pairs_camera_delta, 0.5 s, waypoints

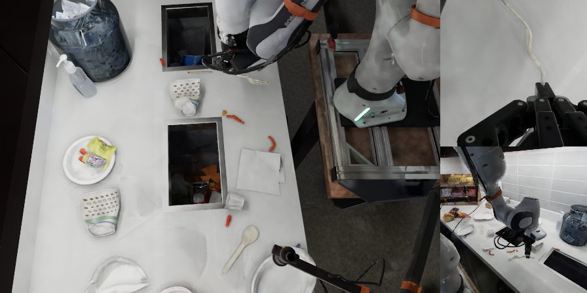R 44 -242 989, 4 33 94, -82 55 -16, 3. Camera 904, 0 -36 -93

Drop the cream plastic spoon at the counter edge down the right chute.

position x=-147 y=-145 z=+71 rotation rx=-1.4 ry=+1.6 rz=+9.7 grip=-3
